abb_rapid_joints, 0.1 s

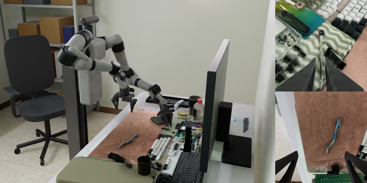R joints -55 73 -76 -141 -7 58 -58, 301 -184 173, -1 -2 -100, 100 1 -1, 89. L joints -9 18 -30 -94 0 38 -28, 520 7 23, 44 -56 -70, -78 -62 0, 17. Camera 936 -1643 863, -33 88 -34, 93 35 0
T_ROB_R: MoveAbsJ [-54.8,73.5,-75.5,-141.2,-7.1,58.5,-58.2], vmax, fine, tool0;
T_ROB_R: g_MoveTo 89.3;
T_ROB_L: MoveAbsJ [-9.1,18.2,-30.3,-93.9,-0.3,37.5,-28.1], vmax, fine, tool0;
T_ROB_L: g_MoveTo 16.9;

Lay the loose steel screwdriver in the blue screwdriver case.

T_ROB_L: MoveAbsJ [-9.0,17.8,-30.3,-92.8,-0.6,37.0,-28.0], vmax, fine, tool0;
T_ROB_L: g_MoveTo 16.2;
